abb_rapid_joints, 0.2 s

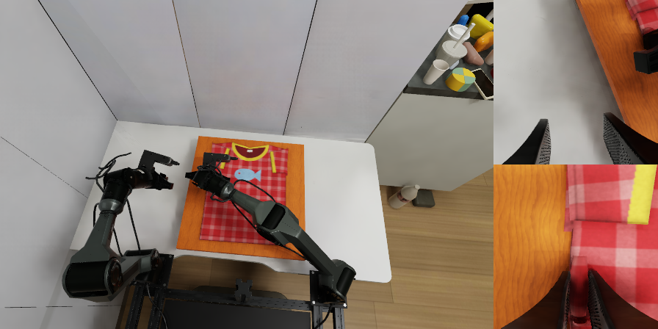R joints 60 145 -133 -24 67 69, 339 157 109, 42 9 -90, 1 -100 -9, 12. L joints 8 64 -45 -15 47 31, 272 312 214, 46 -12 -88, -24 -97 0, 40. Camera -104 -17 1090, 47 3 -88, 10 -99 2
T_ROB_R: MoveAbsJ [60.2,145.0,-133.3,-23.5,66.7,69.1], vmax, fine, tool0;
T_ROB_R: g_MoveTo 11.8;
T_ROB_L: MoveAbsJ [8.3,64.5,-44.7,-15.3,47.4,30.9], vmax, fine, tool0;
T_ROB_L: g_MoveTo 39.7;

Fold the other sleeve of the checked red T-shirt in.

T_ROB_R: MoveAbsJ [60.2,145.0,-133.2,-23.5,66.7,69.4], vmax, fine, tool0;
T_ROB_R: g_MoveTo 0.0;
T_ROB_L: g_MoveTo 40.5;
